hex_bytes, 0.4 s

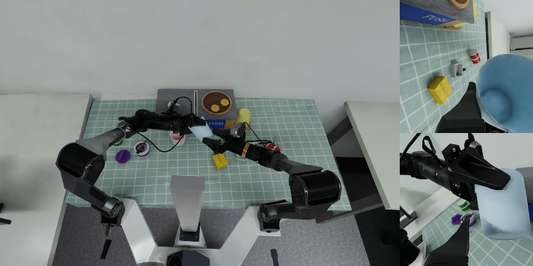R 56 707 420, -87 15 47, 48 46 75, 80. L 5 702 462, 89 43 17, 45 -89 -12, 72. Camera 914, 1 85 52, 100 -2 0

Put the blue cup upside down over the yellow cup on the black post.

7F37FF917800800800345800800800800800800B18
